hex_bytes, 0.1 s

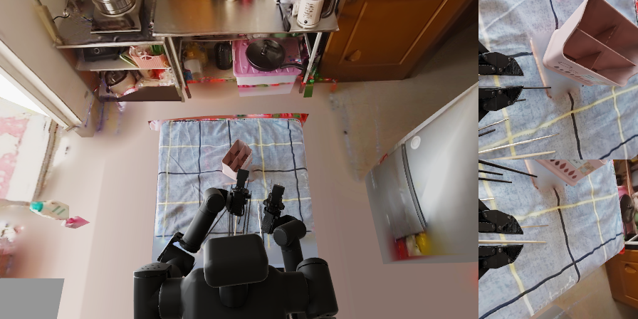R 163 1322 363, 18 77 62, 96 0 -28, 18. L 1 1316 390, 10 88 46, 98 0 -20, 18. Camera 1377, -1 92 39, 100 1 0

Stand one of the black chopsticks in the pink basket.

7FD7E57FC8037FB815D7A81381E8177F67E380DD61
